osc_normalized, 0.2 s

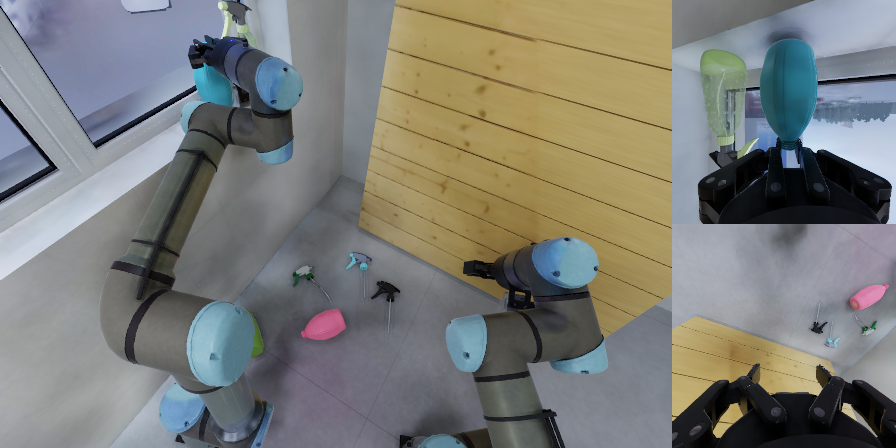R 374 -359 420, 46 1 -89, 0 100 1, 88. L 601 362 786, 61 79 -8, -79 61 1, 24. Camera -95 -70 1099, 62 11 -77, 19 -98 1

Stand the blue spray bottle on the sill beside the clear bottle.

[0.000, 0.000, 0.000, 0.000, 0.000, 0.000, -1.00, 0.001, -0.001, -0.017, 0.000, 0.000, 0.000, 1.00]
